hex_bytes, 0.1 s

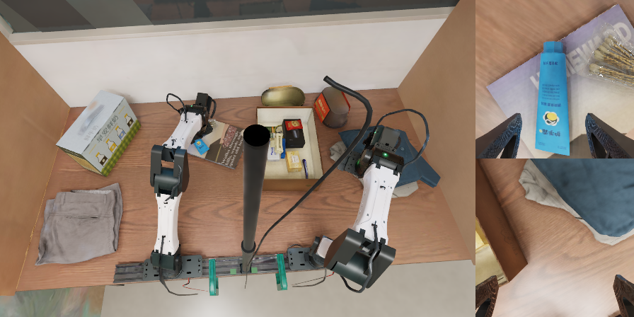R 387 790 378, 18 91 36, 90 0 -44, 92. L -188 931 607, -23 93 28, 81 2 59, 55. Camera 1007, -1 88 47, 100 2 0

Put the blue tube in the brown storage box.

8008008008008008000327F97F585A7F0808803687
